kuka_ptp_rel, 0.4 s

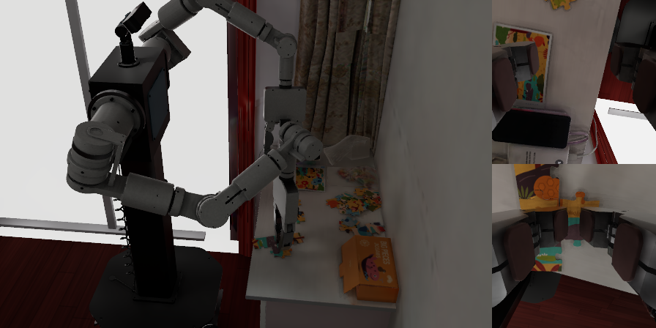R joints 161 -96 53 55 -143 116 20, 521 -197 24, -1 -1 -100, 27 -96 0, 25. L joints 142 -108 -87 -66 151 60 82, 500 182 121, 2 -20 -98, -99 -13 1, 102. Camera 539 -1560 1284, -9 82 -56, 99 10 0

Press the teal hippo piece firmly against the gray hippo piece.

R: PTP_REL {A1 -1.33, A2 0.42, A3 -0.26, A4 1.14, A5 -0.11, A6 -0.36, A7 0.12}
R: GRIP(24.8)
L: GRIP(101.2)
